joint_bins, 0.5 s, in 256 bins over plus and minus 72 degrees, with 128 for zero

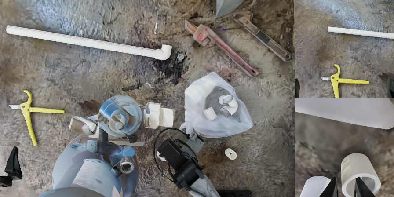R joints 45 99 61 -55 -2 80, 191 -28 41, -6 -1 -100, -57 -82 4, 21. L joints 65 92 95 -60 50 48, 273 511 306, 84 0 -55, 1 -100 2, 98. Camera 497 129 1060, -10 -4 -99, 2 -100 4

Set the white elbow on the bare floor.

123 123 146 105 132 127 71 128 128 128 128 128 128 255
